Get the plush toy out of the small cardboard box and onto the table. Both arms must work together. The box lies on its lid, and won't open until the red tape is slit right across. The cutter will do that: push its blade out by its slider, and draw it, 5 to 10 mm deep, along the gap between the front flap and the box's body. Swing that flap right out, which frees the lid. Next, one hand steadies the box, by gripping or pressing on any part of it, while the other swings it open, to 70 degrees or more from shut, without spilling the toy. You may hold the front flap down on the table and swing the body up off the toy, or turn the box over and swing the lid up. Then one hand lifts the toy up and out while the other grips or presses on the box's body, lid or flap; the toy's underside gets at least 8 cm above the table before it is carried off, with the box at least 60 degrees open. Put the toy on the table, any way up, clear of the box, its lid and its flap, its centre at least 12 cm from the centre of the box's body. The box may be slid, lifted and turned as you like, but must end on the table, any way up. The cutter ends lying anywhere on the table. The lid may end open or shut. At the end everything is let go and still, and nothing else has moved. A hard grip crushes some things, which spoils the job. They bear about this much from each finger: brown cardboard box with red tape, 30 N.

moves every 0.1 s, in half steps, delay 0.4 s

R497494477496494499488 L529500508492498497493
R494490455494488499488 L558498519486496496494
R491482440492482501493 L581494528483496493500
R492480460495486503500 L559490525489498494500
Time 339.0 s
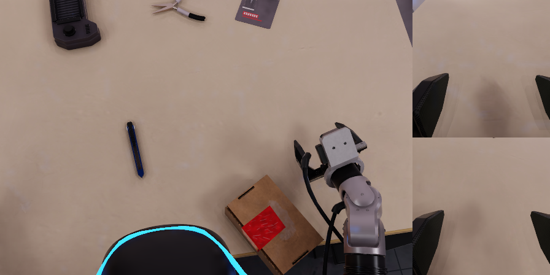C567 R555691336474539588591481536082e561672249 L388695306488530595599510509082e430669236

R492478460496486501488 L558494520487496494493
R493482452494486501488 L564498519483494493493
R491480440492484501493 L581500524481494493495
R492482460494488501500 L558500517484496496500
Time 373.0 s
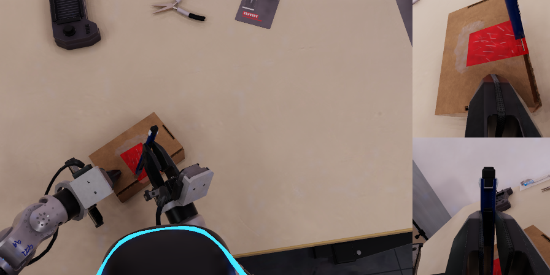C567 R478667319455478587572548549013e532682249 L463689315557552564553536423000e419649247

R500494498 L499508496
R500494498 L497508495
R502496498 L497508495
R502498498 L496508497
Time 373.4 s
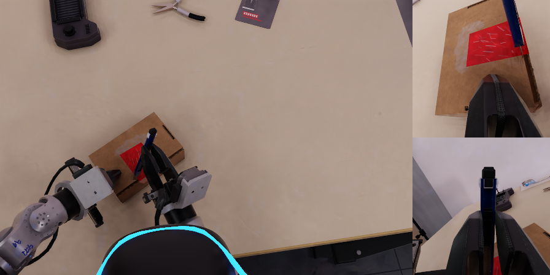C567 R477668319455477586572548550013e532682249 L463689315557552564553536423000e419649247

L497508495
L497508495
L499506496
L496508497
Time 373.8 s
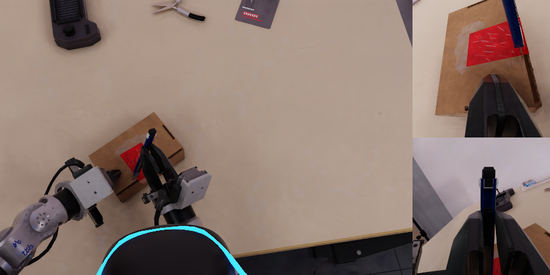C567 R477668319455476586572548550013e531682249 L463689315557552564553536423000e419649247

L497508495
L497508495
R501498496 L499508496
R499496494 L496508497
R499496494e504500503 L497508495e500500500
R498502498 L499508496
R498508500 L499508496
R500510502 L497508495
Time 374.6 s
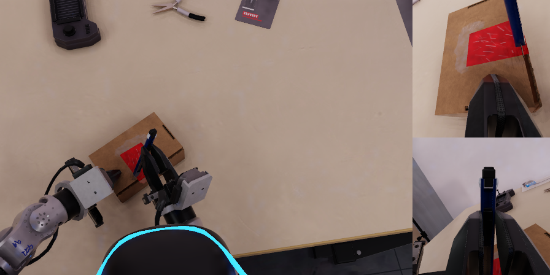C567 R477667318456475586571549550013e531683249 L463689315557552564553536423000e419649247

R500514502 L497508495
R500512500 L496508497
R500512500 L497508495
R498512500 L497508495
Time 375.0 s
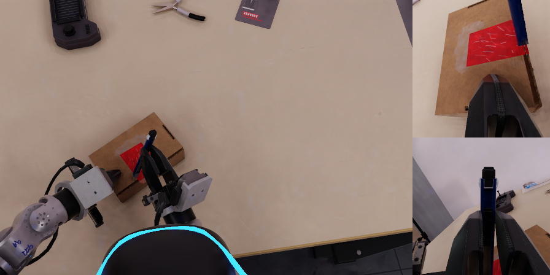C567 R477667318456475586571549550013e532683249 L463689315557552564553536423000e419649247

R498512502 L499508496
R498508502 L496508497
R500506502 L497508495
R500506502 L499508496
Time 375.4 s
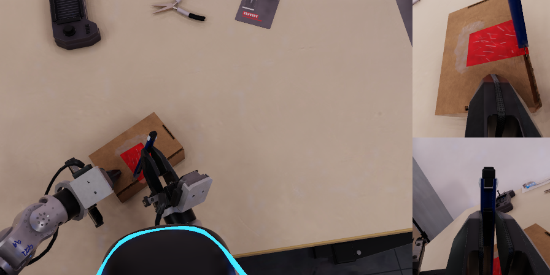C567 R477668318456475586571548551013e532683249 L463689315557552564553536423000e419649247

R500506502 L499508496
R500506502 L497508495
L497508495
L497508495
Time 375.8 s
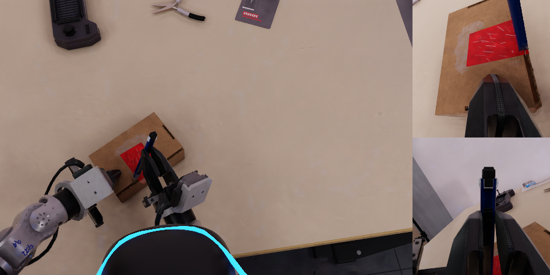C567 R477668318456475586571548551013e532683249 L463689315557552564553536423000e419649247

L497508495
L497508495
L497508495
L497508495
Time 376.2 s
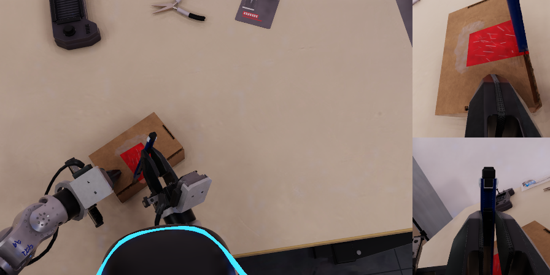C567 R477669318456475586571548550013e532683249 L463689315557552564553536423000e419649247

R500502500 L496508497
R500506498 L496508497
R502506502 L497508495
R503506505 L499506496
R512506512 L499508496
R520502515 L499508496
R527502520 L497508495
R529500522 L499508496
R529498524 L496508497
